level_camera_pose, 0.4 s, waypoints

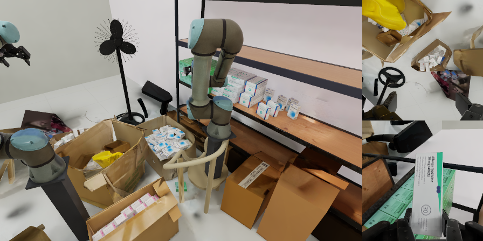R 102 501 1379, 0 46 89, -19 -87 45, 44. L -833 312 950, -14 88 46, -95 2 -32, 87. Camera 1399, 0 57 82, 100 0 0
R525625595500546589481413545044 L292578488486588546405502468087

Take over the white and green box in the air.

R495616588458551575470414541004
